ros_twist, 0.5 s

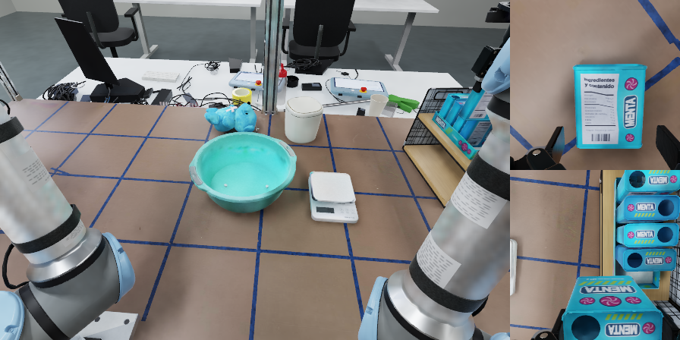R 582 -554 357, 1 0 -100, 14 -99 0, 81. L 434 726 66, 1 0 -100, 76 -65 1, 87. Camera -111 -18 674, 74 5 -67, 7 -100 1

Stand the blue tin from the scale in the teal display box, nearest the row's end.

right_twist: {linear: {x: 0.004, y: -0.043, z: -0.023}, angular: {x: 0.00, y: 0.00, z: 0.00}}
right_gripper: {position: 0.041}
left_twist: {linear: {x: 0.000, y: 0.000, z: -0.001}, angular: {x: 0.00, y: 0.00, z: 0.00}}
left_gripper: {position: 0.088}
